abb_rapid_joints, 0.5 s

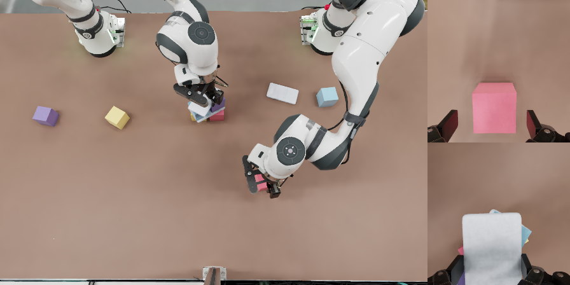R joints 42 22 13 -110 -9 131 89, 368 -28 149, 1 -2 -100, -49 -87 2, 73. L joints -11 49 -22 -78 20 125 42, 656 199 75, -1 0 -100, -98 -20 1, 86. Camera 856 27 1053, -33 -2 -94, 0 100 -2
T_ROB_R: MoveAbsJ [41.7,21.9,12.5,-109.8,-8.7,130.9,88.9], vmax, fine, tool0;
T_ROB_R: g_MoveTo 73.4;
T_ROB_L: MoveAbsJ [-10.7,49.3,-22.4,-78.2,19.8,124.7,41.5], vmax, fine, tool0;
T_ROB_L: g_MoveTo 86.0;

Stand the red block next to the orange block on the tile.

T_ROB_R: MoveAbsJ [41.9,22.0,12.3,-109.2,-6.4,131.2,87.8], vmax, fine, tool0;
T_ROB_R: g_MoveTo 33.1;
